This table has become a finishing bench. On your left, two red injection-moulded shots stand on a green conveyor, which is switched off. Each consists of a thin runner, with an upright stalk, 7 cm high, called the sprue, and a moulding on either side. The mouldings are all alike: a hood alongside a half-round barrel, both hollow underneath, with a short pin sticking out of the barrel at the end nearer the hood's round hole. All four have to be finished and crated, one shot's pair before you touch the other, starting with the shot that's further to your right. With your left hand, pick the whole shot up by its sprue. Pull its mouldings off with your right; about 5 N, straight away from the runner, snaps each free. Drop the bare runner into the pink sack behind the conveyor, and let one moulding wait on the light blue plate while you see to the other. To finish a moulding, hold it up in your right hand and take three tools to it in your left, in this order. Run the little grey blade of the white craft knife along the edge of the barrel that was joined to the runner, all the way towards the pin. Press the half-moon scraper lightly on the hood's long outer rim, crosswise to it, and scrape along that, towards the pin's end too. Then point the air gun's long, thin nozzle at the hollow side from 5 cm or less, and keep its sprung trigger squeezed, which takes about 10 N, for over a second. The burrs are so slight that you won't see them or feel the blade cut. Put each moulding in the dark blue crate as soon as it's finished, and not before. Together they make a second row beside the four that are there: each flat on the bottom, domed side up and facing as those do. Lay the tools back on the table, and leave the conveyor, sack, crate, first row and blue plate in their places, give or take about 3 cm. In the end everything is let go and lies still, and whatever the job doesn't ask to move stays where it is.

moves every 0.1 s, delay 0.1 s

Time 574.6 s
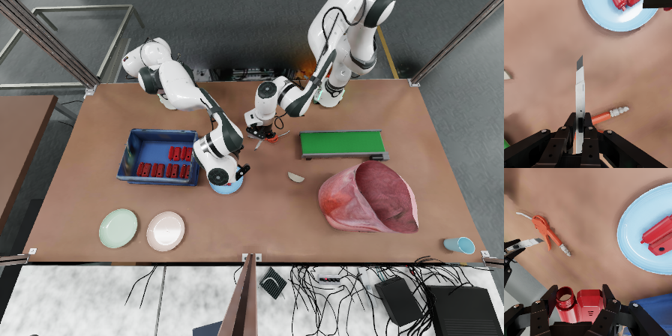C570 R475714350503579562430546445065e408648404 L507717374498600501421497562014e592601442

L464470486496531497490
L473486479497518497490
L479498476497509497490
L485504477497503497490
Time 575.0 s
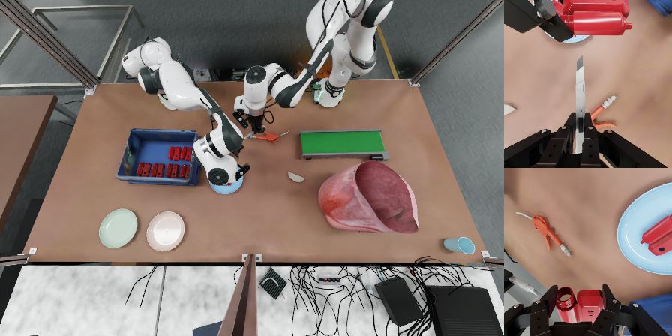C570 R475714350503579562430546445065e408648404 L499708374497600501439498579014e591601442

L489505480497501497490
L492503483497501497490
L495500485497500497490
L496499486497500497490
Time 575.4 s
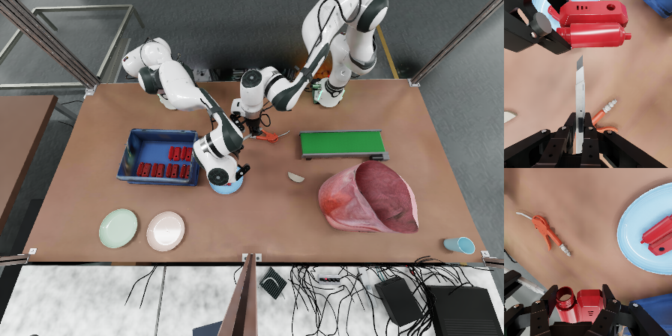C570 R475714350503579562430546445065e408648404 L496710372498600501441498581014e588603440

L497499487497500497490
L498499487497500498490
L497500489497499498490
L498501493
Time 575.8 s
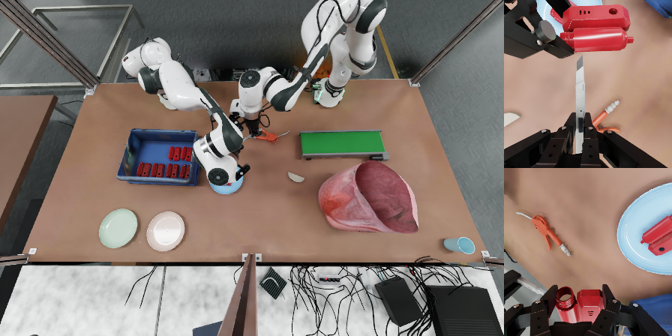C570 R475714350503579562430546445065e408648404 L496709370499600499442500581014e588604439

L498501497
hold
hold
hold
